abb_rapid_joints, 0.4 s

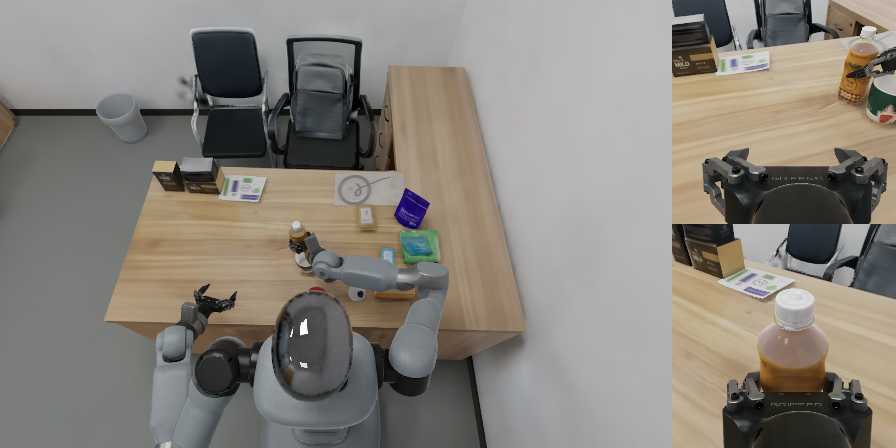R joints -11 68 -62 95 82 -17 45, 553 110 87, 69 41 -60, 51 -86 0, 67. L joints 128 -71 -75 -135 -28 32 30, 304 357 160, 78 -19 -59, -24 -97 -2, 102. Camera -115 -27 1405, 48 -1 -88, 1 -100 2
T_ROB_R: MoveAbsJ [-10.9,68.2,-61.7,94.7,82.0,-16.8,45.3], vmax, fine, tool0;
T_ROB_R: g_MoveTo 66.7;
T_ROB_L: MoveAbsJ [128.1,-70.7,-74.8,-135.0,-28.0,31.5,30.0], vmax, fine, tool0;
T_ROB_L: g_MoveTo 101.8;

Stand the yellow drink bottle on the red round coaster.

T_ROB_R: MoveAbsJ [-0.8,61.0,-60.1,98.8,82.9,-25.2,28.5], vmax, fine, tool0;
T_ROB_R: g_MoveTo 41.0;
